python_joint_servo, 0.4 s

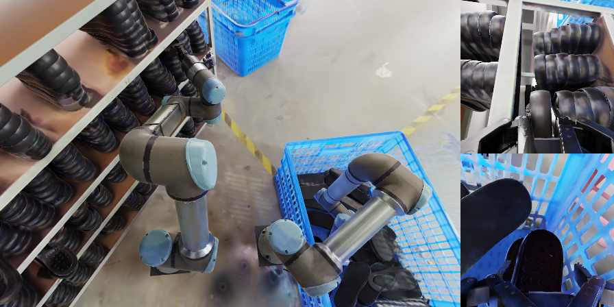R joints -146 -165 -112 146 -65 133, -130 -470 157, -68 26 -69, 10 96 26, 88. L joints -100 -113 -100 25 128 -97, 709 122 811, 88 46 -11, -7 -11 -99, 29. Camera -117 -40 1452, 47 -2 -88, -8 -100 -2
right.servo_j([-2.545, -2.881, -1.946, 2.553, -1.139, 2.326])
right.gripper.move(0.088)
left.servo_j([-1.747, -1.967, -1.753, 0.435, 2.237, -1.700])
left.gripper.move(0.029)

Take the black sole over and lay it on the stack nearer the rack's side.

right.servo_j([-2.460, -2.972, -1.942, 2.503, -1.078, 2.541])
left.gripper.move(0.019)
